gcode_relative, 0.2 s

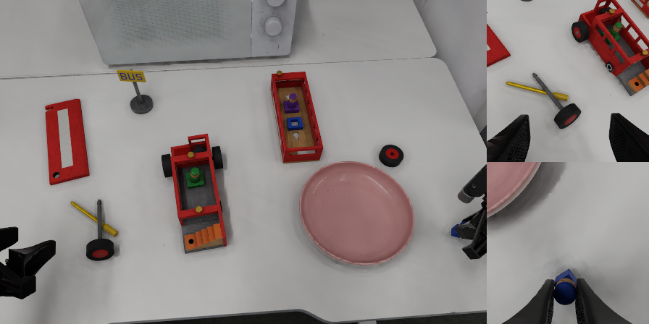R 245 -463 47, 26 18 -95, 58 -81 0, 16. L 216 224 178, 63 -40 -67, -42 -90 15, 59. Camera 0 -54 693, 53 -4 -85, -7 -100 0

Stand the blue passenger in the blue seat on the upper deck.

T1 G91 G1 X6.5 Y1.1 Z25.2 A-0.3 B0.2 C0.4 S10.1
T2 G91 G1 X0.0 Y0.0 Z0.0 A0.0 B0.0 C0.0 S60.0
